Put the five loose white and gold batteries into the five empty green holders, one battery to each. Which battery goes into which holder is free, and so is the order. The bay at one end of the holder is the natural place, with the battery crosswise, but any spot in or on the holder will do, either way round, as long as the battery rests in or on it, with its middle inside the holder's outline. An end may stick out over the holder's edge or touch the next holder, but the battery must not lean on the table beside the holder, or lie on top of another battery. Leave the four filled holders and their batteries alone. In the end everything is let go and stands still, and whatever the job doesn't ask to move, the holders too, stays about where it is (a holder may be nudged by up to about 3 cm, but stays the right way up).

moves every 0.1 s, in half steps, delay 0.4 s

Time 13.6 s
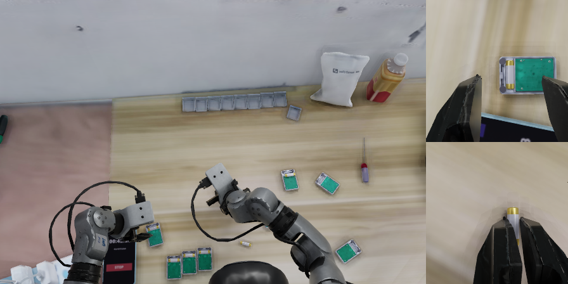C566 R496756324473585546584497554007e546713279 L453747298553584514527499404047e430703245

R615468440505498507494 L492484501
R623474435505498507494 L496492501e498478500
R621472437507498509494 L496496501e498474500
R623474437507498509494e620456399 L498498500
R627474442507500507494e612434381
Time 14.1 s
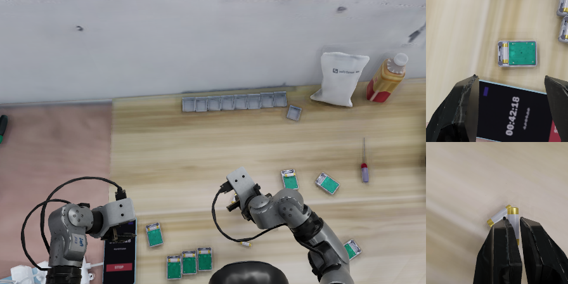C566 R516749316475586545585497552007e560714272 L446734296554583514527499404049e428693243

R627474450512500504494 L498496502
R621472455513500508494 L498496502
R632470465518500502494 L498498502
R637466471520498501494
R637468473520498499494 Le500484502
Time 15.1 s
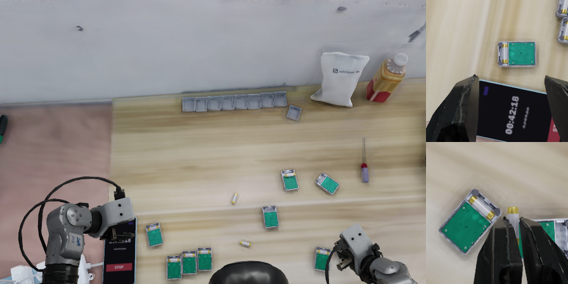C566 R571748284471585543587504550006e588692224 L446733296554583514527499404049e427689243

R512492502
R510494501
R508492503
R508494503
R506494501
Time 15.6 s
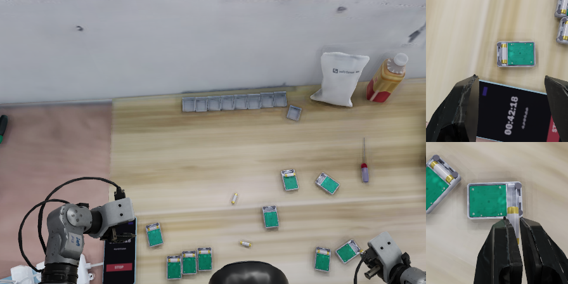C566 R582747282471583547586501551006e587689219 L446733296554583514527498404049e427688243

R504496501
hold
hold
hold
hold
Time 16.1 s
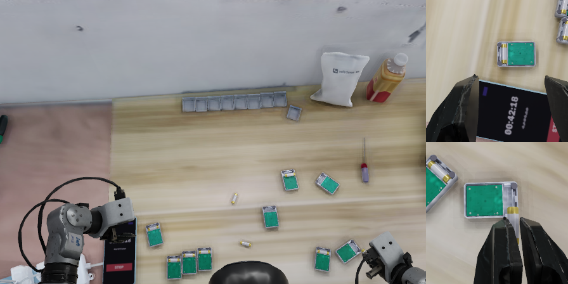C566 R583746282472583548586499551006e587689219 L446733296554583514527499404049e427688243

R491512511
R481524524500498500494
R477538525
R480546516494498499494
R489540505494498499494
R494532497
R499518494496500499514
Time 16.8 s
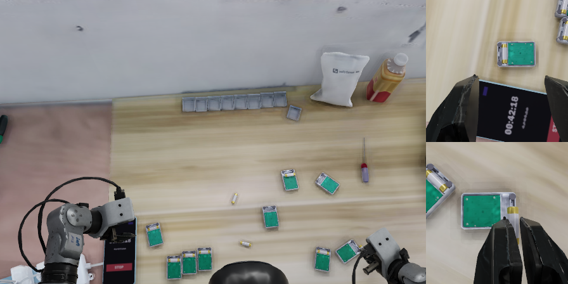C566 R581748286471582549585499552007e587691221 L446733296554583514527499404049e427688243

R498510498498500500510
R498504498500500500507
R498504498
hold
hold
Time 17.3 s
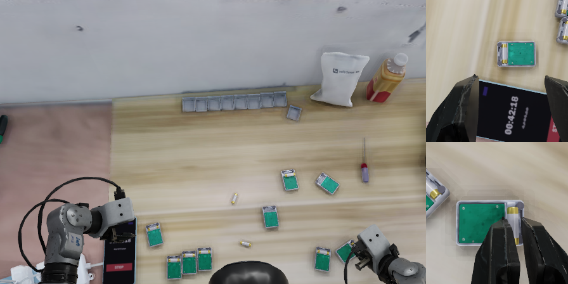C566 R580753287471584547585499553012e588694224 L446733296554583514527499404049e427688243

R498494498
R498486498
R494470501500498500510
R489456507502496500510
R455458506502486502506
R422464508502476502500
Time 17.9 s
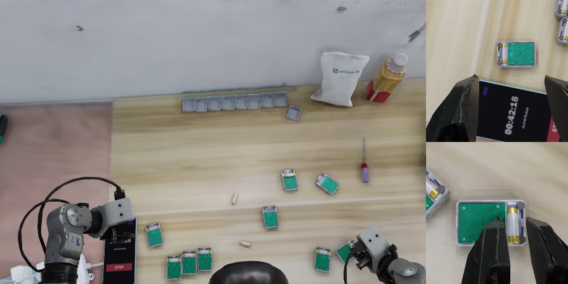C566 R580753287472584547585499553016e588694224 L446733296554583514527499404049e427688243

R386478505502462502500
R366488505500456502500
R353500497498452502500
R352508489494452501500e505532583
R353520479492452501500e496550596
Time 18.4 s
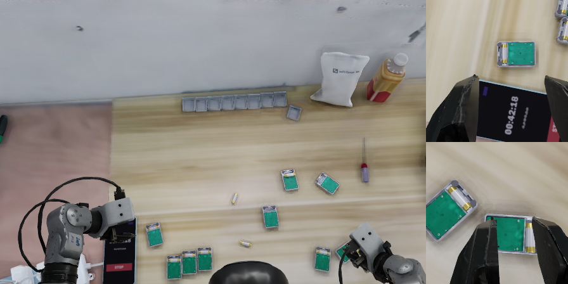C566 R569746288467584543577498564025e589691227 L446733296554583514527499404049e427688243

R356528473488452500500
R361538468484450498500
R367542465484450496500
R407540468487464492500
R449534477491476491500
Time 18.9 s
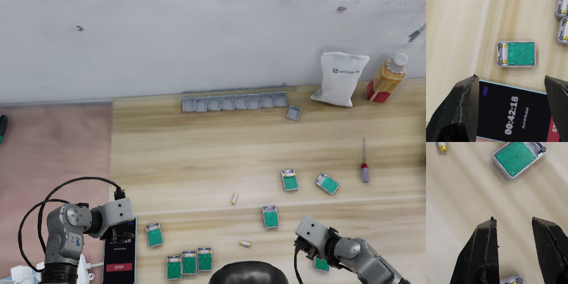C566 R537744292451581533549494587025e589697244 L446733296554583514527499404049e427688243

R483522488495490493500
R493510495499494496500
R496502498
R496500498
R496498499
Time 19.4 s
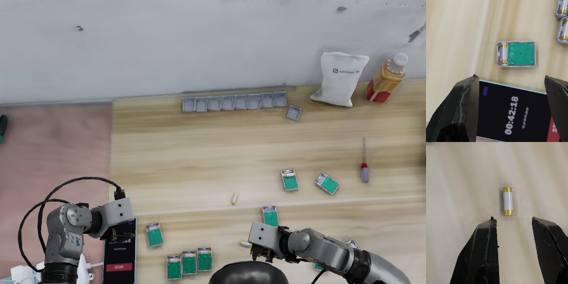C566 R518749288447583515527499596025e580708261 L446733296554583514527499404049e427688243

R496498499
R496498499
hold
hold
hold
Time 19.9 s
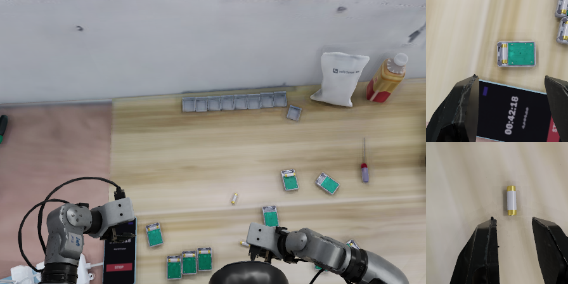C566 R517750287448584514526500597025e579708262 L446733296554583514527499404049e427688243

hold
R490512503
R479524507500498500500
R477536509
R481540510
R489532505
R495522505
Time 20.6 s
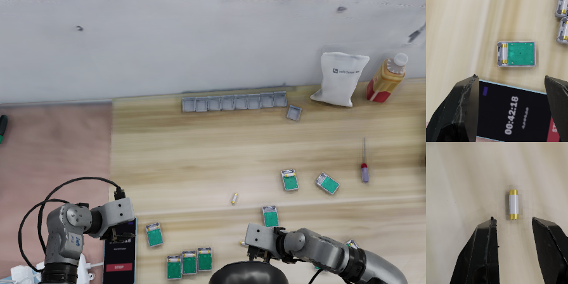C566 R516751287447584513524500597025e579709263 L446733296554583514527499404049e427688243

R499512504502500500475
R500506502500500500475
R502504496498500500487
R504504497498500500494
R504504497498500500494
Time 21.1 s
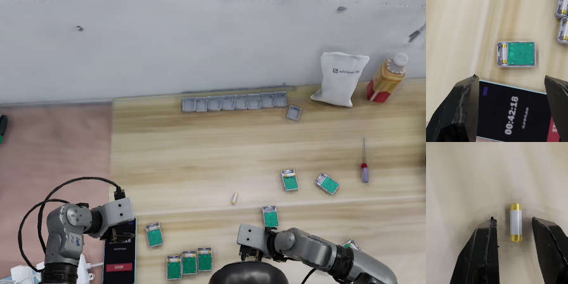C566 R512757289447583514524499597013e575712264 L446733296554583514527499404049e427688243

R504504497498500498494
R504494497
R504482497
R504460501
R501442508500498502494
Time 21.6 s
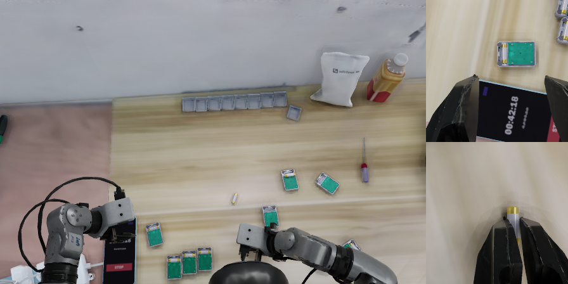C566 R512757289446583514523498597007e575711264 L446733296554583514527499404049e427688243

R519442527501490504494
R539454539500482502494
R561470560501474504494
R567484575501468504494
R576494580503464504494
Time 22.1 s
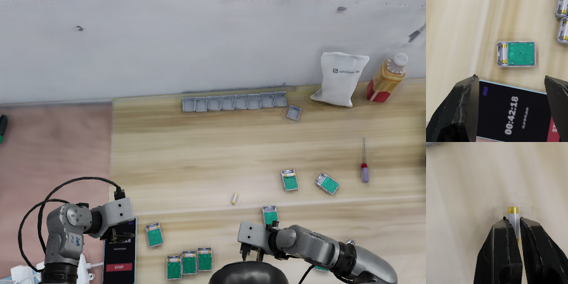C566 R514751289448585513522499598007e576709266 L446733296554583514527499404049e427688243

R576496582503462504494
R562496563504472502494
R544494546506482501494
R519494523504490501494
R506490515506496501494
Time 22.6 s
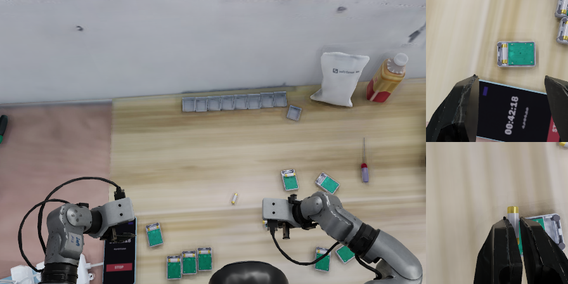C566 R527747301445584500502502600007e582698268 L446733296554583514527499404049e427688243

R501490510
R499490510
R501490510
R501490510
R501490510
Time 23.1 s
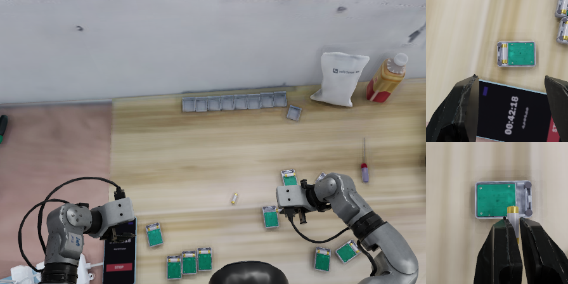C566 R535748307446584494491501600007e580697270 L446733296554583514527499404049e427688243

R499492510
R499494508
R499496504
hold
hold
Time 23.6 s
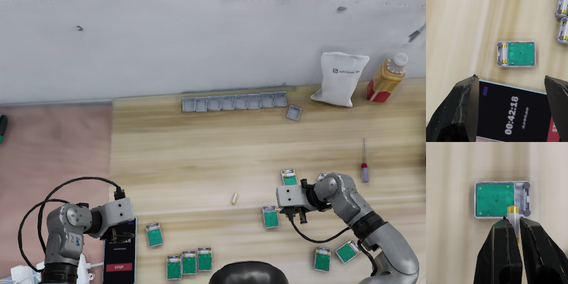C566 R535747308445584495491500600007e580697270 L446733296554583514527499404049e427688243

hold
R486512502
R471524504
R466536502
R474542499
R486536498
R494528497
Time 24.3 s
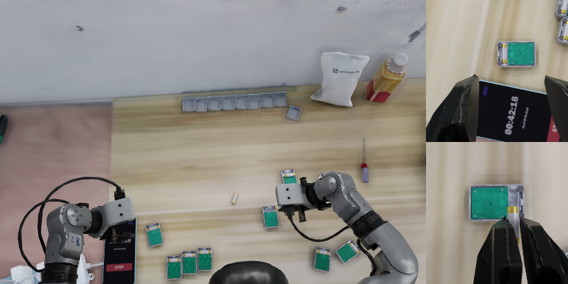C566 R532747309444583497491498600007e579698271 L446733296554583514527499404049e427688243

R499518496498498498514
R499512494496498499510
R499508494496498499507
R499506494
R497506492
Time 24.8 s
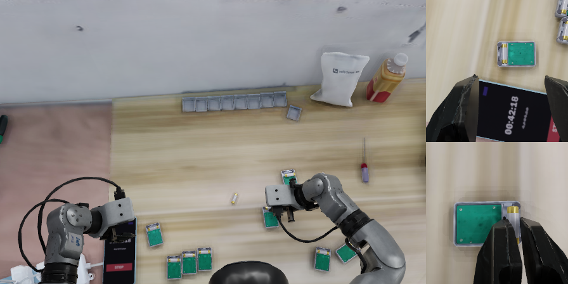C566 R529753310445583497492498600008e576701273 L446733296554583514527499404049e427688243

R497504494
R497498494
R499490496
R496478499500502500530
R496470503500506500530
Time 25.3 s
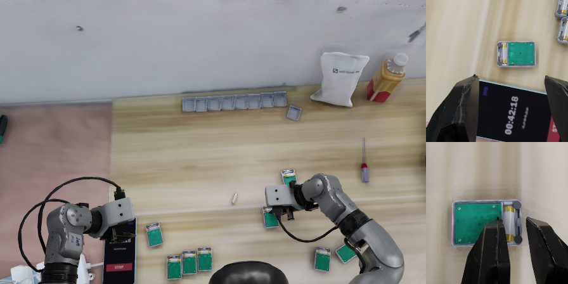C566 R529754310445583496492499600016e576701273 L446733296554583514527499404049e427688243

R468472510500524502518
R445478519500540502500
R422490524500560502500
R412500529500570500500
R433504522498558500500
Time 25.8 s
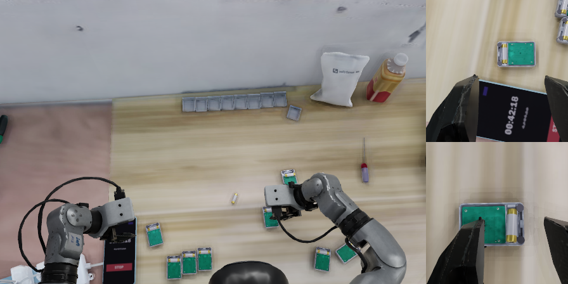C566 R527750310446584498495499600045e575702274 L446733296554583514527499404049e427688243

R461504517498542498500
R492500513501524496500
R496500503500510500500
hold
R496498499
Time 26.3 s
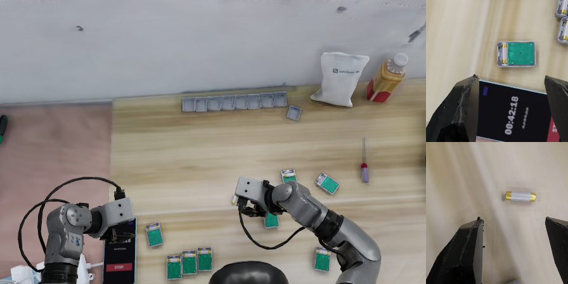C566 R511750314448583518532500595045e567707277 L446733296554583514527499404049e427688243

R496498499
R496498499
hold
hold
hold
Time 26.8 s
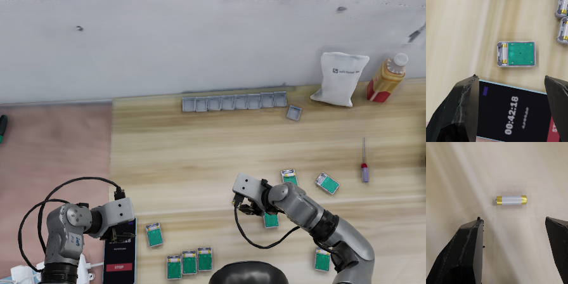C566 R511750316450584522539499592045e565709277 L446733296554583514527499404049e427688243

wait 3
R489512505
R481524510500496500500
R478536511
R486540514501496494500
R491532509
R499524508
R503512504502500496460
R504508502501500496460
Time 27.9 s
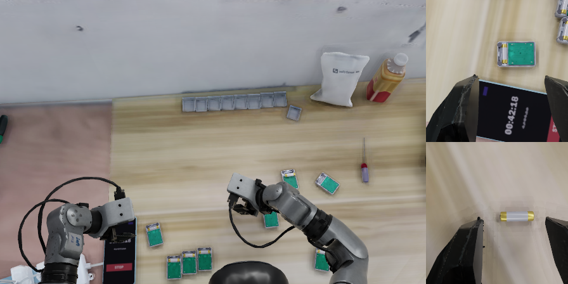C566 R506754317448583520537501593045e562710278 L446733296554583514527499404049e427688243

R504508499501500496469
R504508499499498496474
R506508497499498496474
R506508497499500496474
R506494497
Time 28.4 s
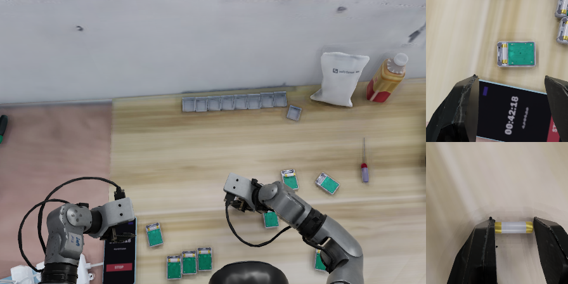C566 R505757318448583521537500593027e560711278 L446733296554583514527499404049e427688243

R506482497
R508460499
R507440505
R535436511501504504490
R567448511501510504490
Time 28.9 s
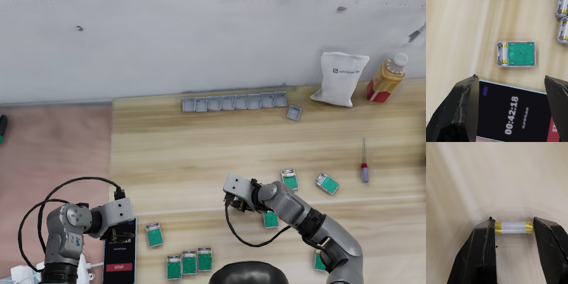C566 R506757317450584520537499593027e561710278 L446733296554583514527499404049e427688243

R605466518501516504490
R617478517501516506490
R628482523503518506490
R628482527505518507490
R631484529505518507490
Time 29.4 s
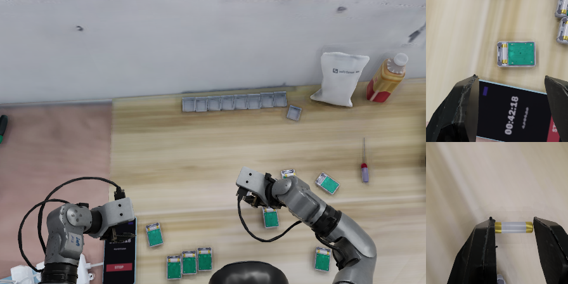C566 R519748319454586523543499590027e568705277 L446733296554583514527499404049e427688243

R633484531505518507490
R637486532505520505490
R641488532506520503490
R610490524506516501490
R578490518506512499490
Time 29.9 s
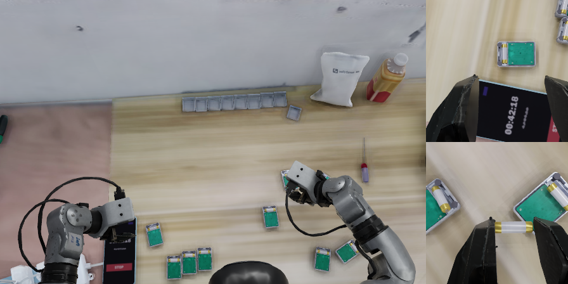C566 R548748322455585528555501584027e581700268 L446733296554583514527499404050e427688243

R539486513506506499490
R523486509
R511486507
R509486507e498504500
R509486507
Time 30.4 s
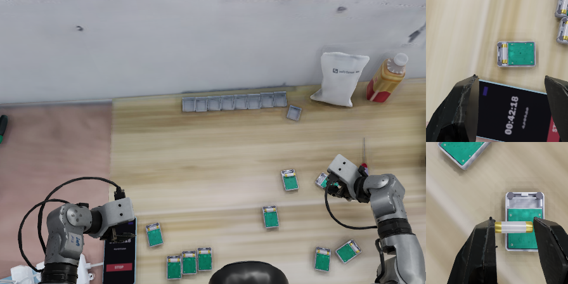C566 R567748326457584533563501578027e583698266 L446733296554583514527499404050e427688243

R509488507
R505492505
R502496502
hold
hold
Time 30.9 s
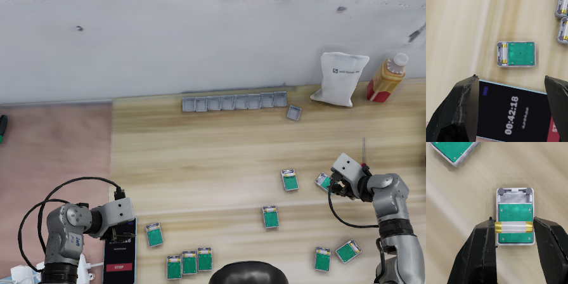C566 R569747326458584535564500577027e583698266 L446733296554583514527499404050e427688243

hold
hold
hold
hold
hold
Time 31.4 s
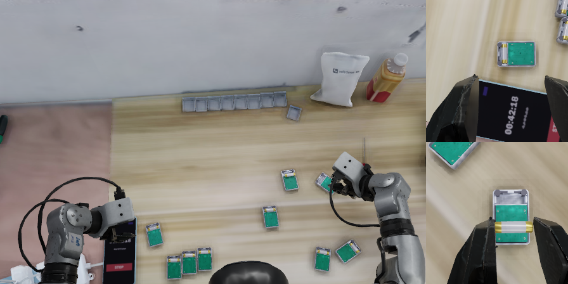C566 R569746327458584536564499577027e583698266 L446733296554583514527499404050e427688243

R489512511
R477524521
R475534525
R481540520
R491532511
R497524506
R504512502500498498514
